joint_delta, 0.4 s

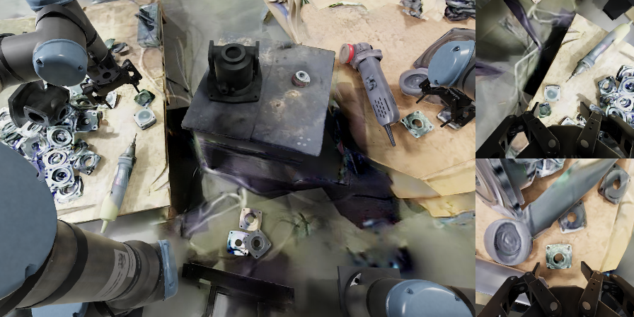R joints -95 -97 -110 -63 90 55, 487 -518 271, 0 0 -100, -87 -50 0, 88. L joints -72 -95 -111 -64 90 158, 505 365 283, 0 0 -100, -64 77 0, 88. Camera 72 -1 871, 40 4 -92, 4 -100 -2

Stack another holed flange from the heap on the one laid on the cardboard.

R499514519468501499500 L500500500500500500499
